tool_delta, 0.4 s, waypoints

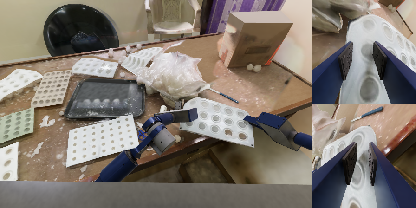R 418 553 379, -27 57 77, 73 65 -23, 16. L 150 559 427, 55 58 60, 82 -51 -26, 31. Base. Camera 657, 0 76 65, 100 0 0

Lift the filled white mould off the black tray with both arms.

R516533519500501500496 L494507542500500500496
